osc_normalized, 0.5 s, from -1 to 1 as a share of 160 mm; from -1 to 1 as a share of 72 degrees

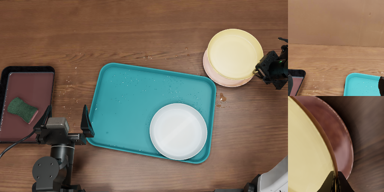R 391 -317 75, 33 32 -89, -62 -64 -45, 4. L 241 249 205, 100 -2 -5, -2 -100 3, 94. Camera 28 32 918, 33 2 -95, -2 -100 -2

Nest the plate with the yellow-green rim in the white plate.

[-0.008, 0.002, -0.088, -0.006, 0.009, -0.003, 1.00, 0.000, 0.000, 0.000, 0.000, 0.000, 0.000, -1.00]
